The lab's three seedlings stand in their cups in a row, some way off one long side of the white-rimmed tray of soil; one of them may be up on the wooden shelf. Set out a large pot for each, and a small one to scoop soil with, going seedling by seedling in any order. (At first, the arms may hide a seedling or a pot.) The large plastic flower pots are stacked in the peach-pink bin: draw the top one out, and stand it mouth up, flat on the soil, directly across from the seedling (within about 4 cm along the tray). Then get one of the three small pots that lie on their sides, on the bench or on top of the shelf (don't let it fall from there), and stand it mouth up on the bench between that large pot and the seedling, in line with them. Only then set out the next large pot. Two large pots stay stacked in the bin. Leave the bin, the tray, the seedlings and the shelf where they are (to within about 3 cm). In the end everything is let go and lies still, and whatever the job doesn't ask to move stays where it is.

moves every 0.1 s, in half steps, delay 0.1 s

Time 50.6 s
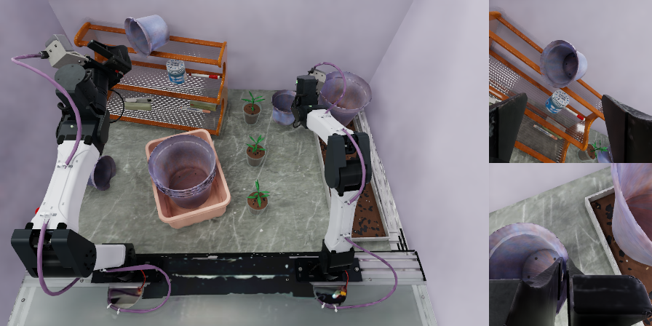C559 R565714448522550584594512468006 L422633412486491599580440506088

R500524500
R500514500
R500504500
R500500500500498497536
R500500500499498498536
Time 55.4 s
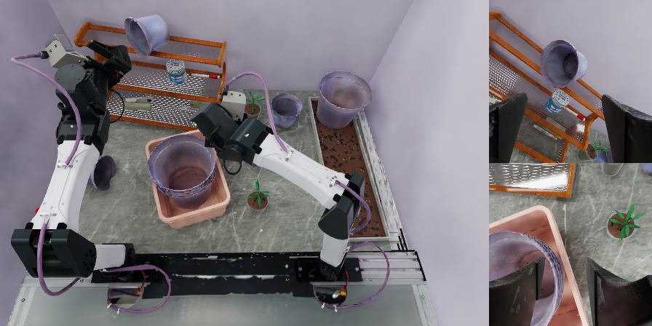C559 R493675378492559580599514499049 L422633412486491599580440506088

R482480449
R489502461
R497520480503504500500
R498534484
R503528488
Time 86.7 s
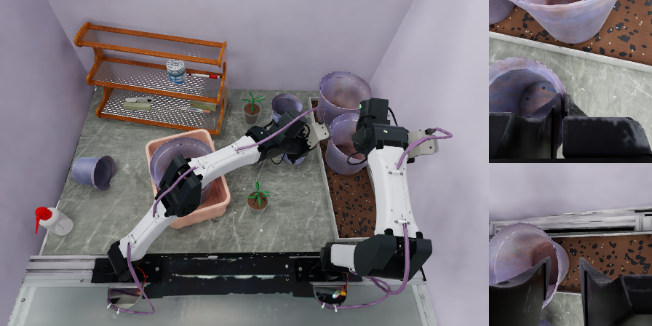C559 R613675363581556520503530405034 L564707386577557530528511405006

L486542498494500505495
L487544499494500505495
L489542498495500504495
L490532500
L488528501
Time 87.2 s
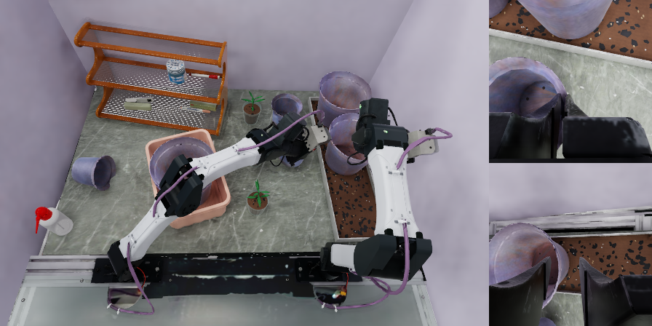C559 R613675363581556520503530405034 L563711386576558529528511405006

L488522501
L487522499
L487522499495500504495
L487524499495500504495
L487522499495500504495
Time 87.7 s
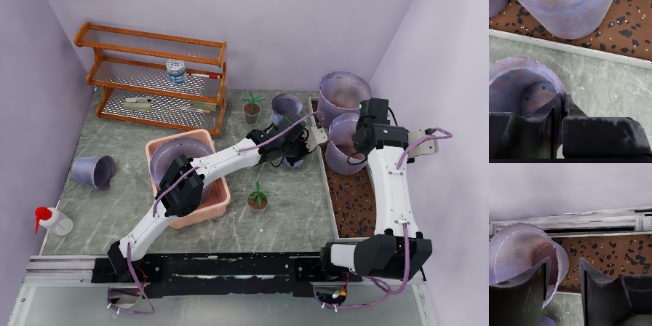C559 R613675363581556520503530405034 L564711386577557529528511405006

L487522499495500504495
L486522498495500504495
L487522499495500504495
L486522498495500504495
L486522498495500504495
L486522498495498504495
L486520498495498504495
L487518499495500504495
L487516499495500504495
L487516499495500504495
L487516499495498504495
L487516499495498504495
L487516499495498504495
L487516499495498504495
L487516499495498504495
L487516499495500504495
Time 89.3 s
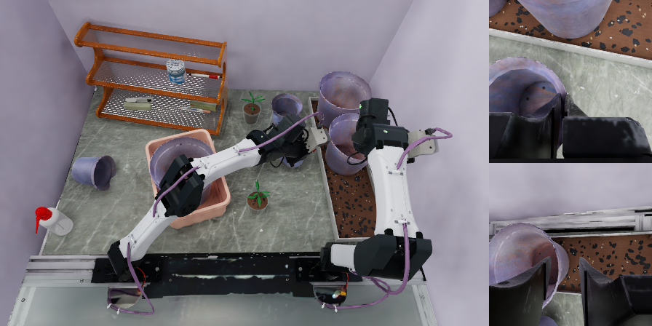C559 R613675363581556520503530405034 L563712386576558529528511405006

L487514499
L491506501
L494500502
L494498502
L494498502
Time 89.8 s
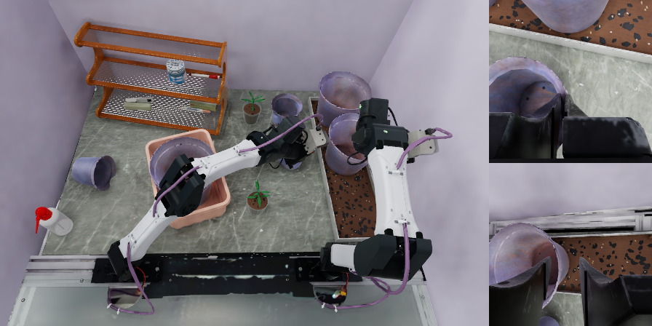C559 R613675363581556520503530405034 L563715385575559528527511404006

L492506503
L492512503
L492520506498498501495
L493518508
L496514508
L496516508
L496512508
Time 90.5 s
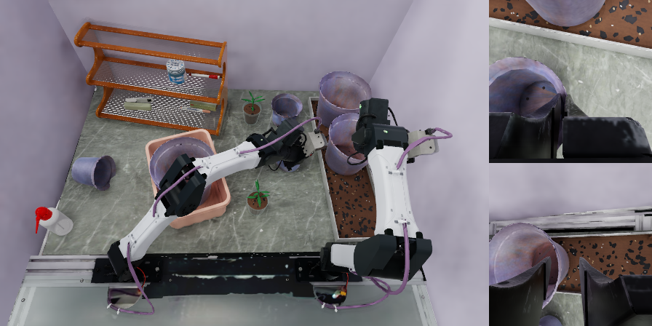C559 R613675363581556520503530405034 L562719385574561528527510404006

L497502510
L497498510500498500535
L496500508500498500535
L496500508500498500529
L496500508
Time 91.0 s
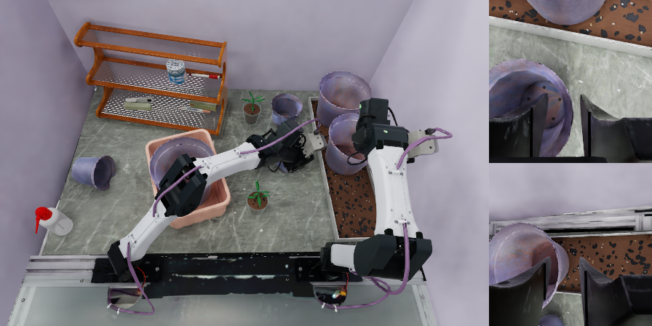C559 R613675363581556520503530405034 L562719385575560528527510404040

L496500508
L496500508
L496500508
L496500505
hold
R478498507497488500500 L493472498
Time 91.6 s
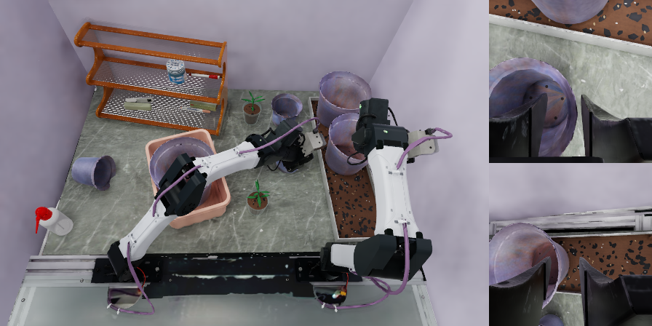C559 R613675363581556520503530405034 L561719386575560528528510405040

R452496513497478500500 L487442492
R446494515497476500500 L484432492
R433494514497472500508 L470406492
R431492508496472501508 L459378495503498498500
R424488508496468501506 L449356495505496496500
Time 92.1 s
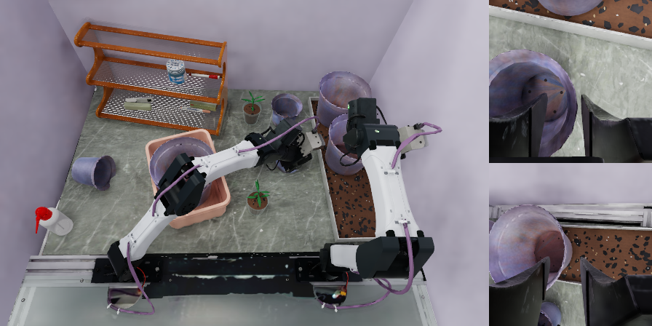C559 R603676367577556530517528405041 L558719386572564527528509405040

R442488502497476500500 L459362495508498494500
R444484504500476500500 L447374499509496496500
R439480505500474500500 L433396500509492499500
R426478507500470500500 L414412501508490504500
R439478505501474502500 L421434501505490506500
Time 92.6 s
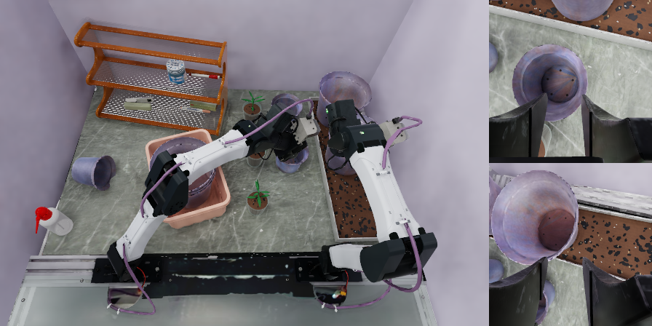C559 R591676369571557542534524409042 L549702387572562532532511406040

R439478505501476502508 L417444501506488508500
R438482506500474500508 L412456502505488511500
R421480508500468500506 L399464497505486514500
R436482507500474500500 L414462498504488509500
R436484507498474501500 L413456499508488507500
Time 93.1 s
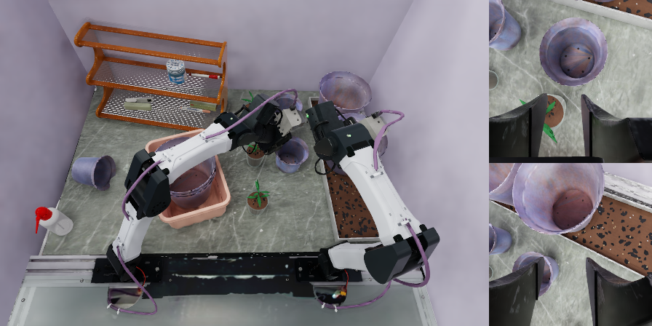C559 R578674371562557554550524417050 L534696390566565538539514409040

R430484506498474501500 L411454500508488507500
R416482507497468500500 L400460499507486510500
R431484504498474501500 L417462499508488507500
R432484502500474500500 L414464498509486509500
R428484500500472500500 L412468495507486510500
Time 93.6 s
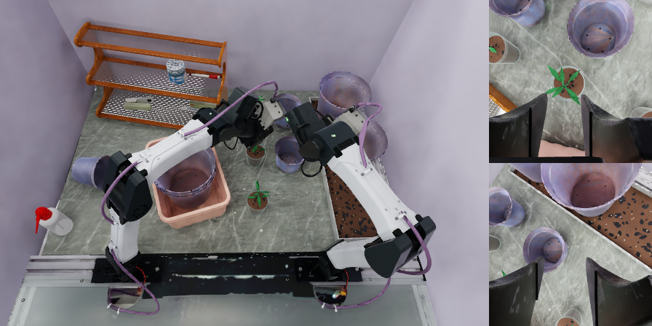C559 R565674372553558562563522426050 L520691392560565546546519413040

R412482502500466500500 L400472496508486511500
R426482504500472500500 L415472495507488510500
R425484503500474500500 L412470498507486510500
R418482503501472502500 L412472495507486510500
R402480502502468503500 L401478493505484511500
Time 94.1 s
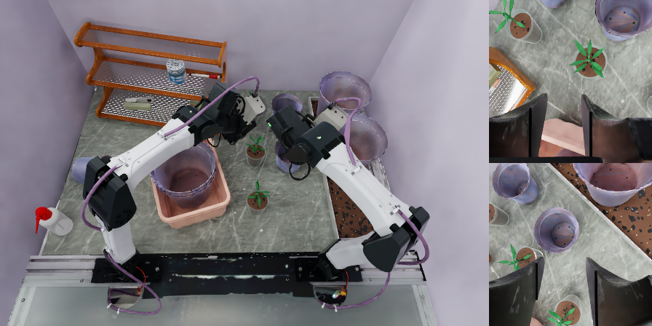C559 R551673372542558570576519438050 L506687394554565554553524418040

R420482502502474503500 L412482492504486509500
R420480502502474503500 L412478492507486510500
R416480500502474503500 L411480490507486510500
R402480498502468503500 L401482490507484512500
R417482499502474503500 L417482491507486510500
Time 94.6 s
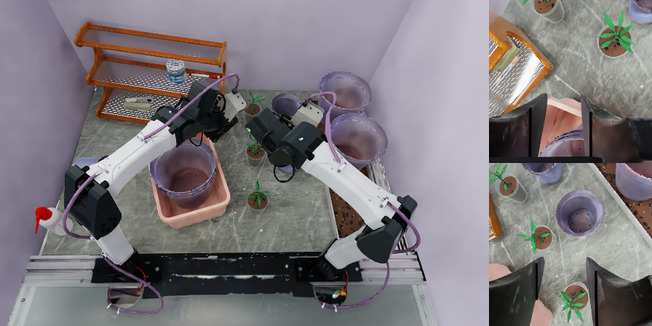C559 R535673372530559575586517453050 L490685395546565560559528425040

R418484496502474503500 L415482493507486510500
R413482497504472505500 L413488489505484511500
R398480493504468505500 L401490490507482512500
R414482494502474506500 L419490490505484511500
R414482494504474505500 L416490487505484511500
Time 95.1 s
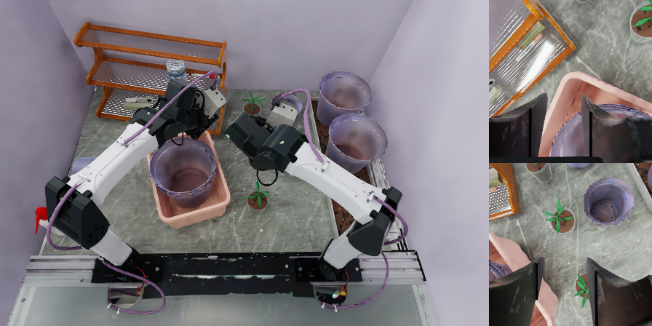C559 R520673371517559579593516468050 L473682397536564568566534433040

R412484492504474505500 L415494488507484512500
R399484490504470505500 L402498488507482512500
R411484490502474506500 L417496489507484510500
R411490490502474506500 L420494489510484510500
R410494489504472505500 L420494489510484510500
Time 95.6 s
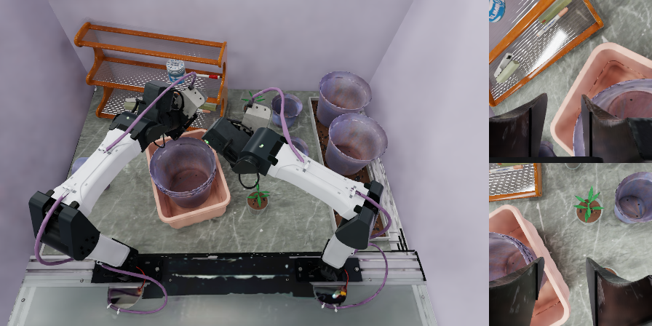C559 R506675370507560580597514482050 L458682396525563573571540442040

R397496488505470506500 L409498490511480512500
R410494489505474506500 L425494493510484510500
R424506494503478508500 L426496490511482512500
R437516499503482508500 L425500488511482512500
R438528500504484509500 L409508484509478513500
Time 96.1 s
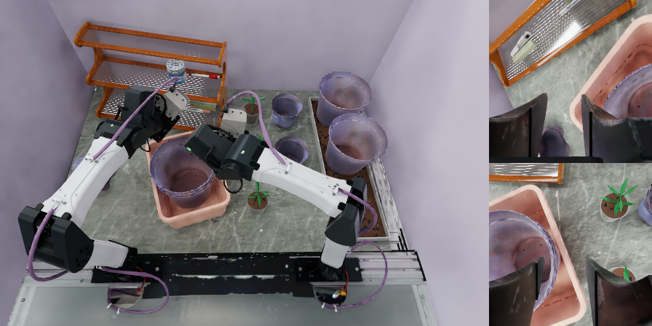C559 R494678368496559581599513495050 L443683395513561578575545451040

R448534496502486506500 L422504488510482510500
R459542495501490504500 L425502488511482512500
R470538500502492506500 L426504487511482512500
R480538503502496506500 L414512484511478515500
R483524500503496508500 L428506486509480513500
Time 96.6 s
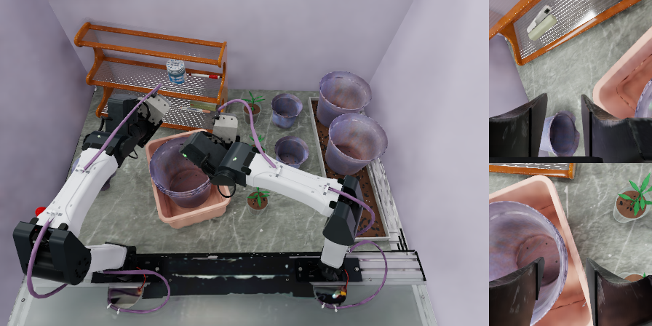C559 R489688369493559580599512500050 L427687392499559581578551463040

R482510503503496510500 L429506485511480512500
R484506502503496510500 L427506484512480513500
R487508502501498509500 L413510479512476513500
R487504499503498508500 L427506481511480512500
R488496501503498508500 L431502484512480513500
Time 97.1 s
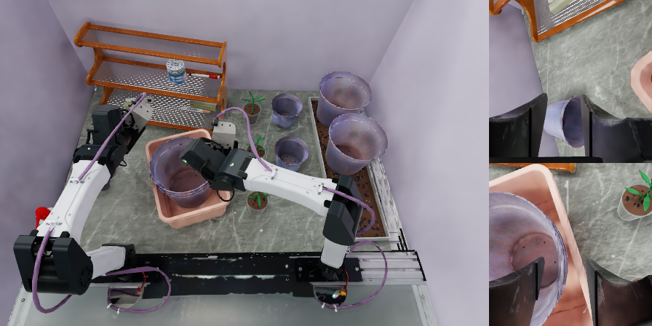C559 R488692369492559580599513501050 L412691389484556581578557476040

R490492500503498508500 L437502484512482513500
R493488500502498506500 L434506481511482515500
R493490498502498506500 L440504482509482513500
R493488498502498506500 L456498487510488510500
R493488498502498506500 L466496490509490509500
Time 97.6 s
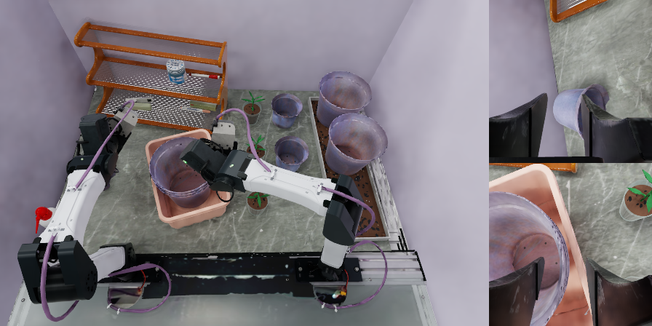C559 R488693369491559580599514501050 L401693386472551581577563487040

R493488498 L470496490508492507500
R493488498 L473498490506492508500
R494488499 L476500490505492506500
R496490498 L479500491505492506500
R499490498 L480500490505492506500
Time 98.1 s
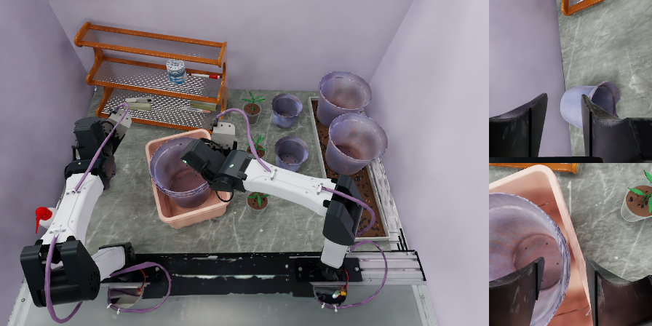C559 R487692369491558581599514501050 L396694385468549581576565491040

R499492498 L479500488504492505500
R499490498 L482500489504494505500
R499490498 L486496491504494505500
R499490498 L492496493504496505500
R499490498 L497498492
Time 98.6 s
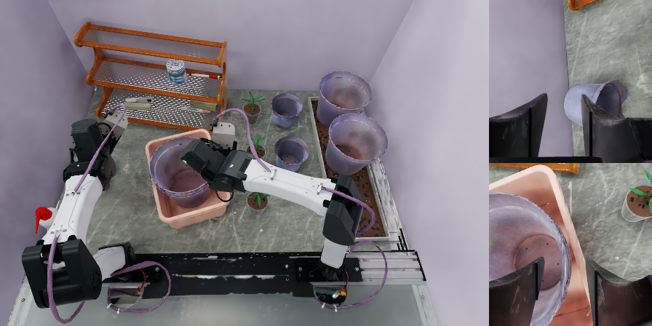C559 R487693369491558581599515501050 L393694384464547581575566494040

R500490497 L497498492
R500490497 L497500492
R499490498 L498498494
R499490498 L498498494
R499490498 L498498494
R499490498 L498500494
R500490497 L498500494
R500490497 L498500494
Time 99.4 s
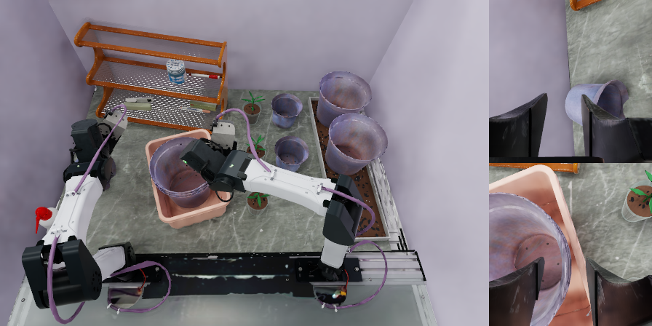C559 R487693369490558581599515501050 L393694384464547581574567495040

R500490497 L499498496
R502490499 L501498494
R500492497 L499498496
R502490499 L499498496
R502490499 L501500494
R502490499 L501500494
R500490497 L499500496
R500490497 L499500496
R502492499 L499500496
R502492499 L500500497
R502492499 L500500497
R502492499 L499500496
R502492499 L500500497
R502492499 L499500496
R499492496501500502476 L499500496
R498492494501500502476 L500500497
R498492494501500502460 L499500496
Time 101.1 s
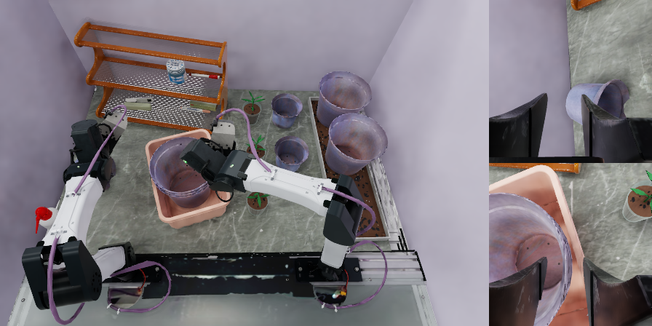C559 R487692369490558581599515501027 L393694384463546581574567495040

R498492494501500502473 L499500496
R498492494501500502483 L500500497
R498494494 L499500496
R499494496 L499500496
R500494497 L499500496
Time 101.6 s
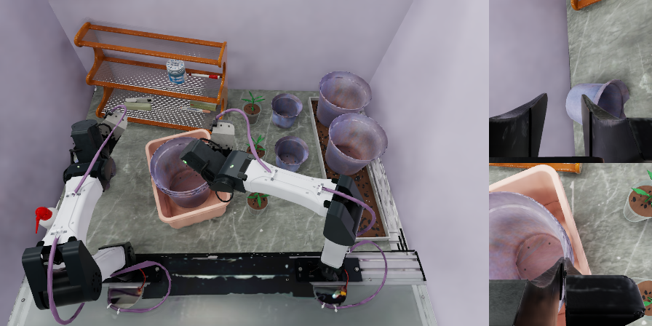C559 R487692369489558581599515502002 L393694384463546581574567495040

R500476497 L500500497
R502456499
R505424496502502503499
R506396498503502508499
R511378495507502512499
R517370493508502514499
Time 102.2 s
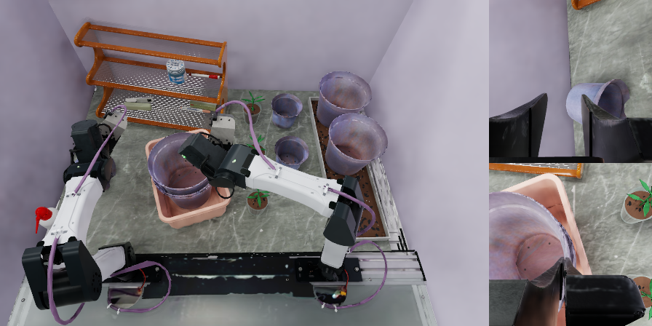C559 R487681368488557581599517502002 L393694384463546581574567496040

R527366486509502516499
R530360483511502519499
R533370484511502519499
R531382485513504518499
R522422493508504511499
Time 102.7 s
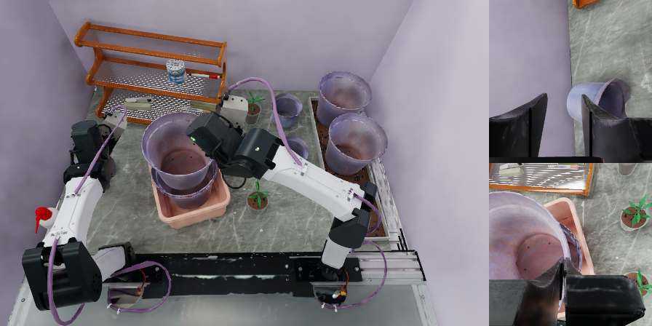C559 R491657365481552584596528504002 L392693384462546581574567496040

R513456498506504505499
R507480502504504502499
R504488505504504502499
R499484506505504504499
R499484506506504505499
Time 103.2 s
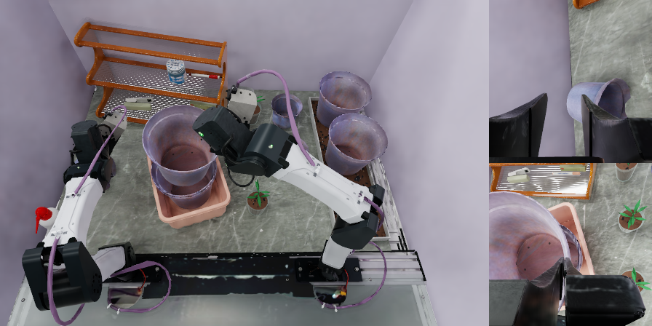C559 R493654364481551584596528505002 L392694384462546581574567496040

R499484506506504505499
R499484506506504505499
R498484507506504505499
R499484508506506505499
R498484507505504506499
R498484507505504506499
R498484507504504505499
R498484507504504505499
R498484507504504505499
R498484507505504506499
R498486507505504506499
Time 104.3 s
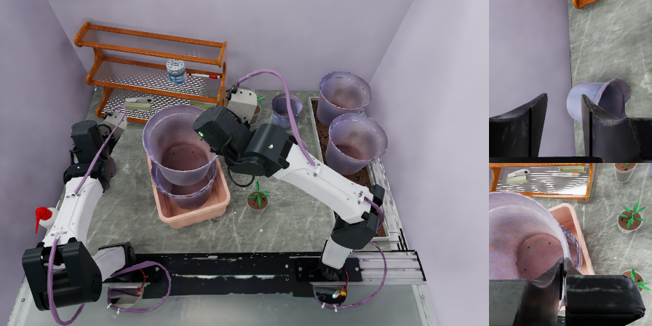C559 R493653364481551584596528504002 L392694384462546581574567496040

R496488505504504505499
R496488505504502505499
R496488505504502505499
R496488505504502505499
R496488505504502505499
R496488505504502505499
R496488505504502505499
R495490504504502505499
R495492504
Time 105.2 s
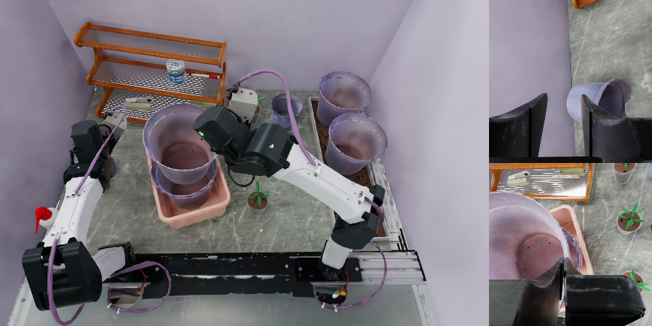C559 R493652365482549585596529504002 L392694384462546581574567496040

R495496504
R496498501
hold
hold
R526496498498502497499 L507514480498502504508
R556492496494506492499 L514526462499504508508
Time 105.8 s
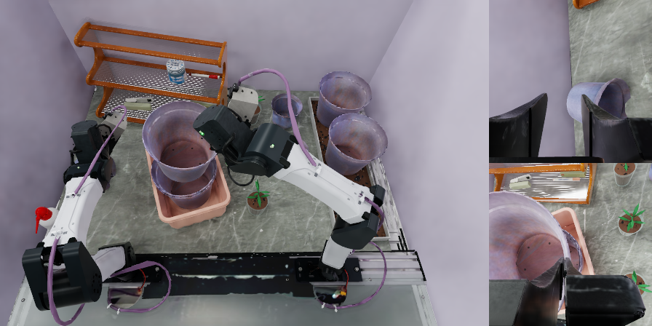C559 R493652365482549585596529504002 L392694383462546581574567496041

R561490495494506492499 L513526461498504511506
R583490489492508489499 L516524461501506514508
R597494491491512487499 L514522465502506516508
R609500490488514484499 L515532457501506519506
R586506492489512485499 L511522467501504514500
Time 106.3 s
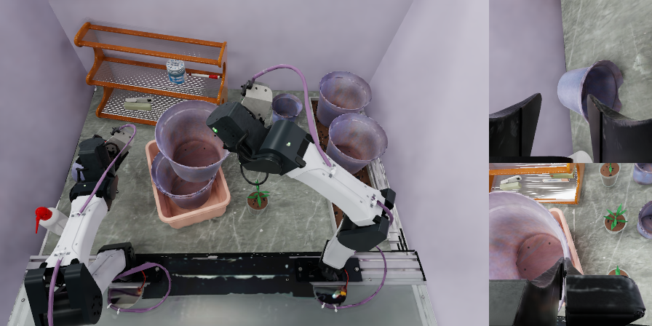C559 R505649364488551585597525499002 L396702374463545582569572491054

R586512489491512487499 L507512475502502513508
R588514488491514487499 L505510479504500512508
R603516489491518487499 L506522474502502513506
R585522490491516487499 L503518478500502510500
R586530489489518485499 L500510483500500510508
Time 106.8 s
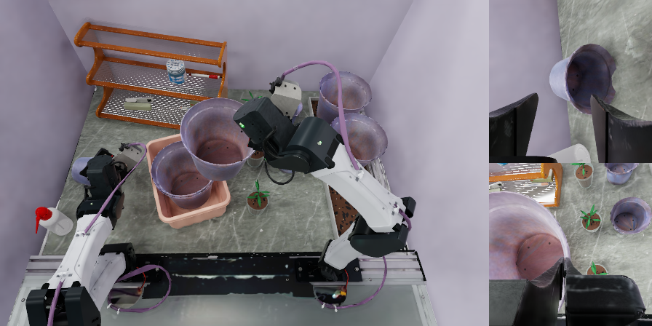C559 R520646362495552585597524491002 L398706368462541583563577490062

R586538489488520487499 L502506489501500509508
R598542488487524485499 L505516484500502510506
R580536491488520487499 L502514486499500506500
R581534485492520489499 L500506493
R583538484492522489499
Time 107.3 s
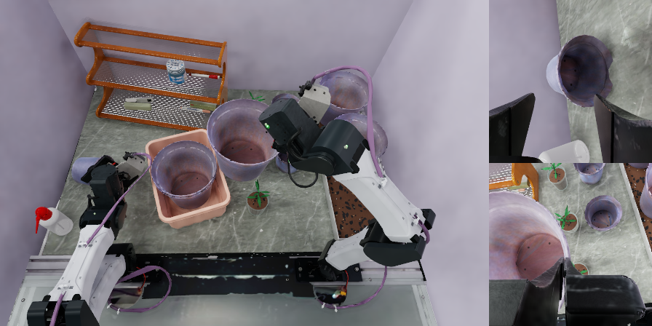C559 R534647361504554584595523481002 L399707365462538584560580491070

R597546484489526488499
R576536489490522490499
R578536485490524490499
R579542482490524490499
R593550479489528488499
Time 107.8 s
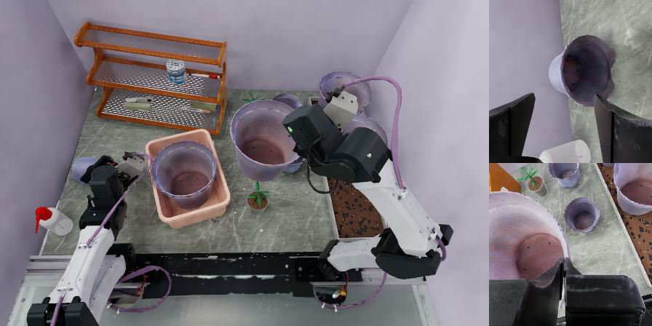C559 R548649358515555582592523468002 L399707365461538584559580491070

R577542483489524488499
R576538479490524490499
R575542477490526490499
R587554473487530489499
R571546478489524488499
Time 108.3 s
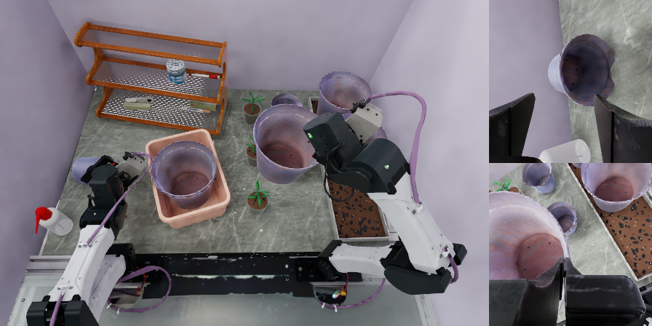C559 R563653354528555579586522454002 L399708365461538584559580491070

R570542474490526490499
R570544471489528491499
R584554466486532491499
R569548472486526491499
R564546466486526491499
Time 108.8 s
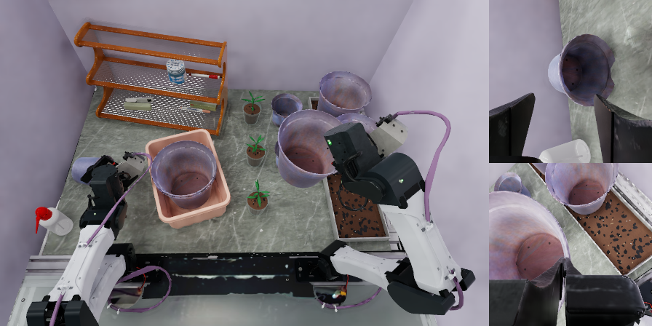C559 R577656349542554573576524439002 L399708365461538584559580491070

R561548465486526491499
R569554459483530490499
R577558453484538492499
R575556447485538493499
R562552452484532495499
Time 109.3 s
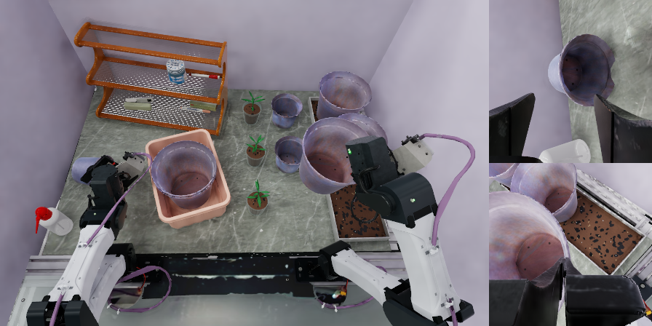C559 R590661341555554564562525426002 L399708365461538584559580491070

R559554452484534495499
R556554451484534495499
R543552461482528496499
R544554455483532497499
R544558455484534499499
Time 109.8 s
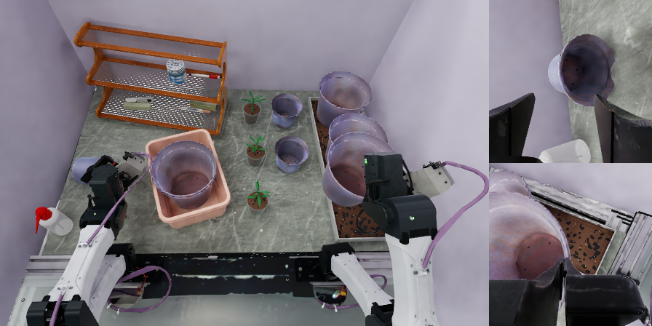C559 R601666331570554548542524412002 L399708365461538584559580491070

R532554466484526499499
R534558468486530501499
R529560482485526503499
R526560488485524503499
R524560495486520505499
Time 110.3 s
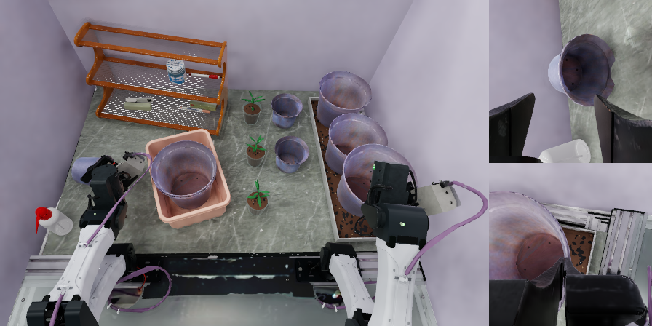C559 R609674323580554527518521404002 L399708365461538584559580491070

R514558509492510506499
R512560513492508506499
R511558512492508506499
R507544512492504506499
R501542509492500506499
